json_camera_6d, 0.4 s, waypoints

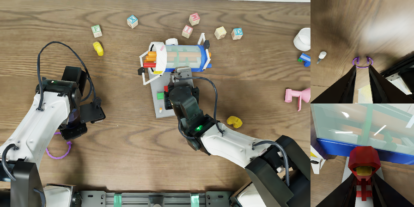R 65 -72 823, -14 -66 73, 99 -14 7, 27. L -254 80 787, -23 41 88, 48 84 -27, 29. Camera 856, 4 -31 -95
{"right": {"position": [0.065, -0.072, 0.823], "rotation": [-0.058, -0.735, -0.675, 0.988, -0.140, 0.067], "gripper": 0.027}, "left": {"position": [-0.254, 0.080, 0.787], "rotation": [0.849, -0.360, 0.387, 0.477, 0.837, -0.268], "gripper": 0.029}}

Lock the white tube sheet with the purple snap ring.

{"right": {"position": [0.065, -0.072, 0.823], "rotation": [-0.059, -0.735, -0.676, 0.988, -0.139, 0.065], "gripper": 0.000}, "left": {"position": [-0.264, 0.086, 0.783], "rotation": [0.827, -0.360, 0.432, 0.495, 0.830, -0.257], "gripper": 0.030}}
